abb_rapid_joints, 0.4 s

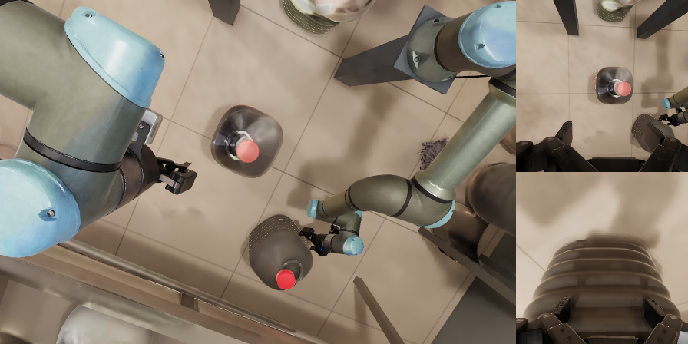R joints -83 25 36 -179 -109 32, -775 -445 178, -49 26 -83, -48 -88 1, 88. L joints 267 -95 101 -96 -84 -3, -461 170 988, 0 -12 -99, 0 -99 12, 87. Camera -314 85 1531, -18 -14 -97, 43 -90 5
T_ROB_R: MoveAbsJ [-83.4,24.6,35.6,-178.8,-109.0,31.6], vmax, fine, tool0;
T_ROB_R: g_MoveTo 87.6;
T_ROB_L: MoveAbsJ [266.5,-95.1,100.5,-95.7,-83.8,-2.7], vmax, fine, tool0;
T_ROB_L: g_MoveTo 87.0;

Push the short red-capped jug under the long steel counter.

T_ROB_R: MoveAbsJ [-84.2,24.0,34.8,-178.6,-109.0,31.3], vmax, fine, tool0;
T_ROB_L: g_MoveTo 87.1;
